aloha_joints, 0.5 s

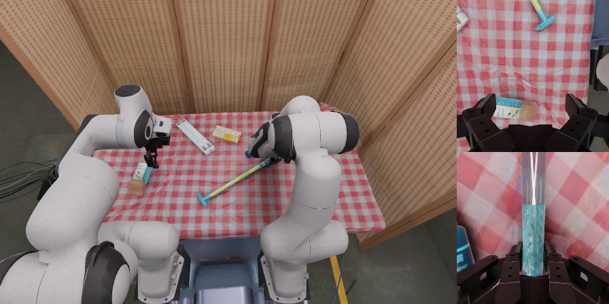R joints 4 21 -2 -140 2 162 12, 480 -238 22, 0 0 -100, -84 -54 0, 24. L joints -1 -41 0 -154 -1 111 44, 320 242 311, -3 -2 -100, -100 -1 3, 85. Camera -191 -29 1116, 55 0 -84, 0 -100 0
[-0.019, -0.719, -0.002, -2.693, -0.017, 1.944, 0.768, 1.00, 0.071, 0.372, -0.040, -2.449, 0.041, 2.822, 0.209, 0.28]

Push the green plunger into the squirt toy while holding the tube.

[-0.027, -0.686, -0.027, -2.761, -0.079, 2.063, 0.676, 0.48, 0.071, 0.310, -0.044, -2.457, 0.032, 2.767, 0.214, 0.00]
